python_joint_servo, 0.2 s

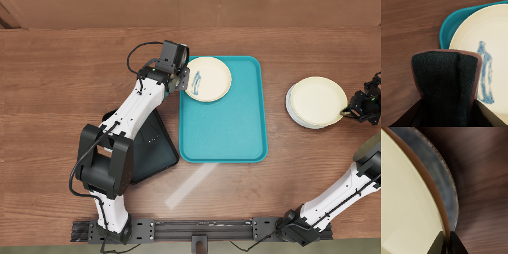R joints -40 130 108 -74 -21 -10, 362 -476 66, 15 29 -94, -50 -80 -33, 4. L joints -21 115 89 -30 -5 -7, 484 77 117, 53 -14 -83, -23 -97 2, 37. Camera 51 32 900, 31 0 -95, -1 -100 -1
right.servo_j([-0.691, 2.274, 1.879, -1.286, -0.366, -0.167])
right.gripper.move(0.004)
left.servo_j([-0.365, 2.013, 1.551, -0.531, -0.087, -0.129])
left.gripper.move(0.037)

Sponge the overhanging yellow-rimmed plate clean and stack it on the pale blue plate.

right.servo_j([-0.695, 2.278, 1.865, -1.278, -0.428, -0.178])
right.gripper.move(0.000)
left.servo_j([-0.366, 2.015, 1.550, -0.529, -0.090, -0.132])
left.gripper.move(0.000)
